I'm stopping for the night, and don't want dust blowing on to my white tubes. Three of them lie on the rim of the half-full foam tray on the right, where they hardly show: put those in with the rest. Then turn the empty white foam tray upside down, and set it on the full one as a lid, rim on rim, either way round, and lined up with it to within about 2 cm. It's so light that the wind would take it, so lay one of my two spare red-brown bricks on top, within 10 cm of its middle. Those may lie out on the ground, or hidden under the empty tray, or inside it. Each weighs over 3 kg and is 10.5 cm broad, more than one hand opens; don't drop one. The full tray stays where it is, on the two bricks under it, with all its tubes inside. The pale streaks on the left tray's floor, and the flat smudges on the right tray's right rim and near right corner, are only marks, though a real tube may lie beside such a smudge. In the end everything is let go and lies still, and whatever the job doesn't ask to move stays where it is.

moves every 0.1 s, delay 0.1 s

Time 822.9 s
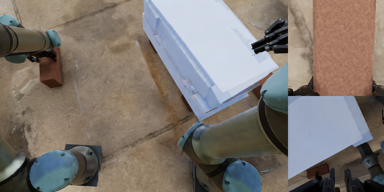C572 R586620330425565488496477403019 L352718376501600500597500524077

L504493504
L508489505
L511486506
L515483506
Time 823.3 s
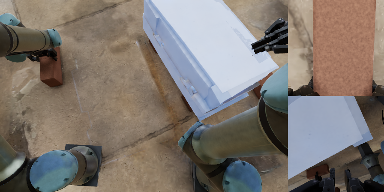C572 R586620330425565488496477403019 L355716377501600499597500524077

L517481507
L522477507
L524475508501499501490
L529471509
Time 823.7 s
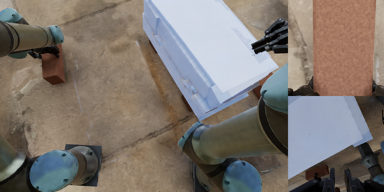C572 R586620330425565488496477403019 L362710379500600499597500524077

L530470510
L535466511
L538464512
L541461512501499500490
